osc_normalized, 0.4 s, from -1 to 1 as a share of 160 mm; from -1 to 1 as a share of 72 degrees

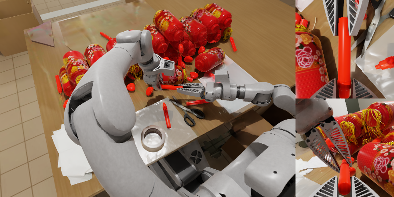R 406 -137 96, 75 62 -23, 56 -78 -27, 20. L 478 -75 84, 3 -35 -93, -66 70 -29, 23. Camera 55 287 749, 48 -33 -81, -56 -83 0

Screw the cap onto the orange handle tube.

[-0.002, -0.002, -0.004, 0.000, 0.000, 0.002, 0.46, -0.008, -0.012, 0.006, -0.004, 0.002, -0.002, 1.00]
